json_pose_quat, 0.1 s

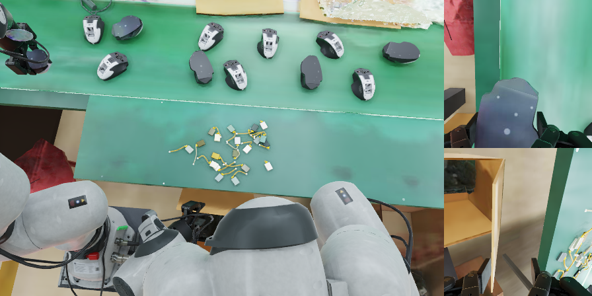R 77 24 -4, 57 -37 -73, 80 4 60, 54. L 482 573 126, 0 0 -100, 100 3 0, 73. Camera -28 -47 975, 31 2 -95, 8 -100 0
{"right": {"position": [0.077, 0.024, -0.004], "rotation": [0.353, 0.685, 0.630, 0.093], "gripper": 0.054}, "left": {"position": [0.482, 0.573, 0.126], "rotation": [0.001, 0.696, 0.718, -0.001], "gripper": 0.073}}

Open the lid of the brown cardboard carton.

{"right": {"position": [0.069, 0.008, 0.003], "rotation": [0.355, 0.683, 0.634, 0.066]}, "left": {"position": [0.480, 0.572, 0.127], "rotation": [0.000, 0.697, 0.717, -0.001], "gripper": 0.044}}
